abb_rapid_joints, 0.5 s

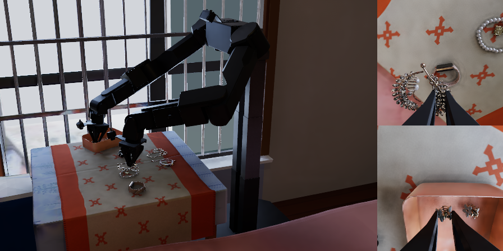R joints -51 21 66 -46 -57 2 63, 676 -202 36, 13 5 -99, 41 -91 1, 18. L joints 54 -40 -74 75 61 -6 -68, 614 249 112, 14 -4 -99, -66 -75 -6, 11. Torso joints 40. Base. Camera 911 1699 795, -32 -88 -34, -94 34 0
T_ROB_R: MoveAbsJ [-51.4,20.5,65.9,-45.6,-56.9,1.5,63.2], vmax, fine, tool0;
T_ROB_R: g_MoveTo 17.9;
T_ROB_L: MoveAbsJ [54.3,-40.0,-73.5,74.8,60.5,-6.2,-67.7], vmax, fine, tool0;
T_ROB_L: g_MoveTo 11.5;
Set_torso [40.0];
Set_base [0.0,0.0,0.0];

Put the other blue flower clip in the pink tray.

T_ROB_R: MoveAbsJ [-51.2,19.5,66.1,-43.1,-56.7,2.4,62.0], vmax, fine, tool0;
T_ROB_R: g_MoveTo 13.8;
T_ROB_L: g_MoveTo 4.1;
